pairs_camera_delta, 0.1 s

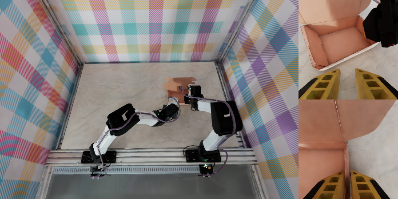R 281 -16 1080, 1 -18 98, 100 -1 -1, 6. L 169 50 1036, 47 -34 82, 87 34 -36, 23. Camera 963, -1 -50 -86

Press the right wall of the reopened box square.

R: position x=+0 y=+0 z=+0 grip=-3 | L: position x=+4 y=-2 z=+6 rotation rx=-0.1 ry=-0.6 rz=-0.1 grip=-1
